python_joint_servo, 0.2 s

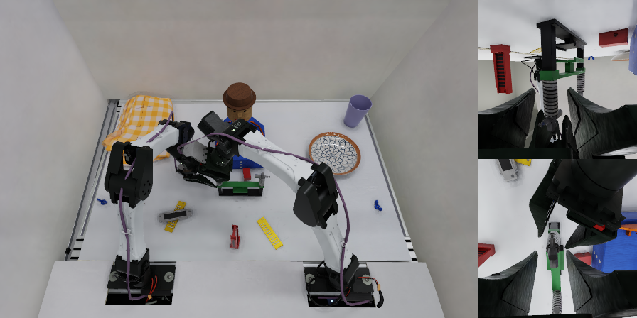R joints 49 124 121 -66 -16 -37, 293 72 140, -1 45 -89, 100 -2 -2, 39. L joints -14 123 89 -71 45 -69, 302 83 90, -34 -63 -69, 87 -48 1, 47. Camera -139 -17 935, 53 2 -85, 1 -100 -2
right.servo_j([0.854, 2.164, 2.105, -1.148, -0.286, -0.641])
right.gripper.move(0.039)
left.servo_j([-0.246, 2.142, 1.561, -1.238, 0.777, -1.196])
left.gripper.move(0.047)

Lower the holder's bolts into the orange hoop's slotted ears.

right.servo_j([0.855, 2.160, 2.102, -1.141, -0.287, -0.643])
right.gripper.move(0.040)
left.servo_j([-0.247, 2.149, 1.561, -1.234, 0.776, -1.192])
left.gripper.move(0.048)
